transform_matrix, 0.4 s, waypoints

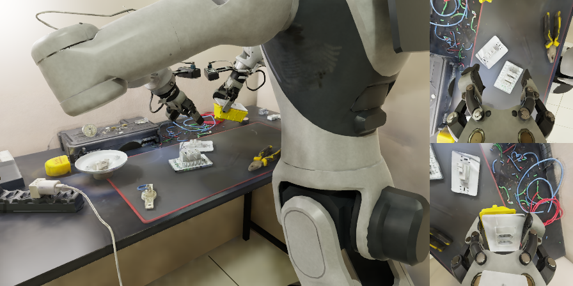R 448 -59 118, 30 40 -86, 92 -37 15, 89. L 339 147 136, 16 -61 -78, -97 -25 0, 82. Camera -419 628 420, 74 -56 -38, -61 -80 0
right matrix: 0.264 0.916 0.302 0.448 0.837 -0.373 0.401 -0.059 0.480 0.147 -0.865 0.118; gripper: 0.089
left matrix: 0.195 -0.968 0.156 0.339 -0.750 -0.250 -0.612 0.147 0.632 0.002 -0.775 0.136; gripper: 0.082

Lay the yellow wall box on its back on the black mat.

right matrix: 0.010 0.968 0.250 0.422 0.967 -0.074 0.246 -0.083 0.256 0.239 -0.937 0.086; gripper: 0.068
left matrix: -0.030 -0.999 0.018 0.316 -0.904 0.020 -0.428 0.148 0.427 -0.029 -0.904 0.124
